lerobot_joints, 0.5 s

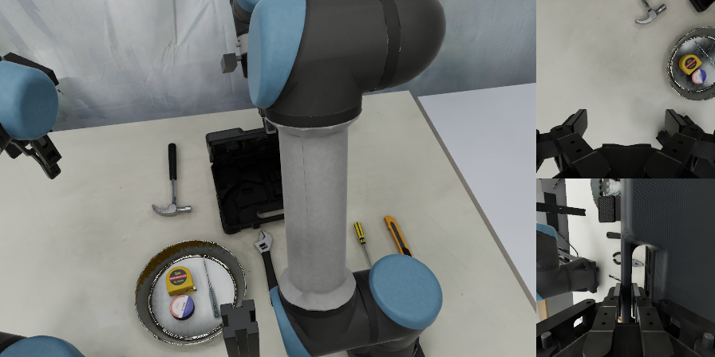R joints -182 -66 87 -65 -92 -92, 435 -163 220, -72 0 -69, 69 1 -72, 11. L joints -205 -116 116 -88 -90 18, 328 272 336, -3 1 -100, -68 -73 1, 85. Camera -200 -3 883, 59 -15 -80, -23 -97 1
{"right_j1.pos": -181.7, "right_j2.pos": -66.0, "right_j3.pos": 86.7, "right_j4.pos": -64.6, "right_j5.pos": -91.6, "right_j6.pos": -91.7, "right_grip.pos": 13, "left_j1.pos": -204.6, "left_j2.pos": -116.0, "left_j3.pos": 116.0, "left_j4.pos": -88.4, "left_j5.pos": -90.1, "left_j6.pos": 17.8, "left_grip.pos": 100}

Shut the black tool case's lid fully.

{"right_j1.pos": -184.4, "right_j2.pos": -89.3, "right_j3.pos": 133.9, "right_j4.pos": -125.1, "right_j5.pos": -90.6, "right_j6.pos": -94.9, "right_grip.pos": 0, "left_j1.pos": -204.6, "left_j2.pos": -116.0, "left_j3.pos": 116.0, "left_j4.pos": -88.4, "left_j5.pos": -90.1, "left_j6.pos": 17.8, "left_grip.pos": 100}
